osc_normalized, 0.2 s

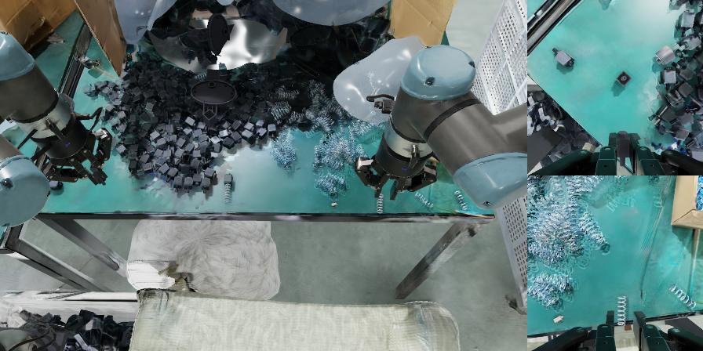R 337 -172 57, 0 1 -100, -14 -99 -1, 24. L 356 381 82, 0 1 -100, 69 -72 -1, 16. Camera -1 -10 716, 49 9 -87, 5 -100 -7

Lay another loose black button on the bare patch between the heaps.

[-0.002, -0.002, -0.004, 0.000, 0.000, 0.000, 0.45, 0.040, -0.111, 0.000, 0.000, 0.000, -0.088, 1.00]
